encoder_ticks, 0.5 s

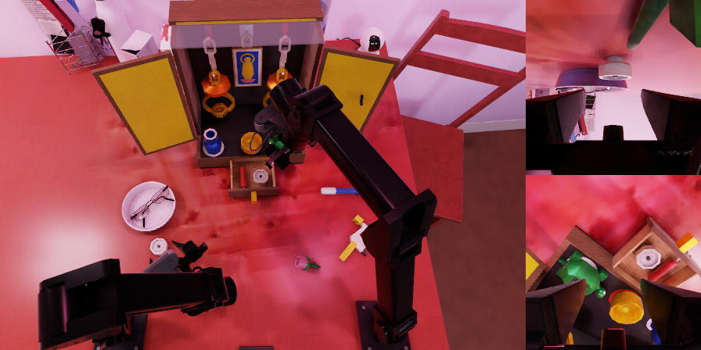R joints 29 121 118 -75 0 -15, 391 -81 151, 17 10 -98, -71 71 -5, 57. L joints -74 98 39 -67 -51 -133, 165 218 49, 64 57 -51, -67 74 -1, 61. Camera -5 -4 861, 43 -2 -90, 0 -100 2
2375,3423,3387,1194,2047,1875,57,1208,3161,2490,1287,1466,531,61

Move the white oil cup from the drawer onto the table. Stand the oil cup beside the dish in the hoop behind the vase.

2460,3653,3591,1090,2049,1923,56,1206,3156,2487,1279,1465,523,62
